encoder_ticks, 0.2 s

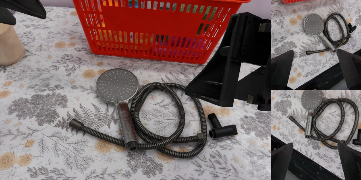R joints 44 52 50 -33 3 33, 198 -95 218, 62 53 -57, 34 -84 -41, 88. L joints 3 68 76 -56 32 -1, 282 229 274, 60 -50 -63, -31 -87 39, 89. Camera -7 18 455, 62 4 -78, 9 -100 2
2552,2635,2618,1671,2077,2420,88,2079,2826,2918,1411,2413,2036,89

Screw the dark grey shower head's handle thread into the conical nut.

2552,2635,2618,1671,2077,2420,88,2035,2832,2917,1405,2364,1998,63
